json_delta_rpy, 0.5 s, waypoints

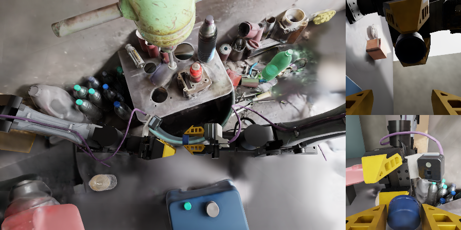R -22 5 215, 3 100 2, 100 -3 0, 29. L -52 55 199, -15 -99 -2, -17 0 99, 54. Camera -126 -9 812, 29 10 -95, 2 -100 -9

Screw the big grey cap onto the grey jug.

{"right": {"position": {"x": 0.1, "y": 0.0, "z": 0.0}, "grip": 0.21}, "left": {"position": {"x": -68.4, "y": -5.5, "z": -55.5}, "rotation": {"roll": 9.8, "pitch": -24.4, "yaw": -17.4}, "grip": 0.68}}
